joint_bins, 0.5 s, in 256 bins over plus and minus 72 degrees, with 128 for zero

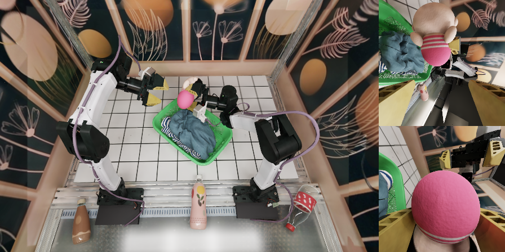R joints 25 104 56 52 -53 -80, 381 -2 251, 25 97 3, 11 -6 99, 82. L joints -8 107 111 -81 64 -12, 340 100 316, -4 -90 -43, -6 -43 90, 93. Camera -111 -2 849, 50 -1 -87, -2 -100 0

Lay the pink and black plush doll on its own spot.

128 128 129 127 128 127 113 128 128 128 128 128 128 255
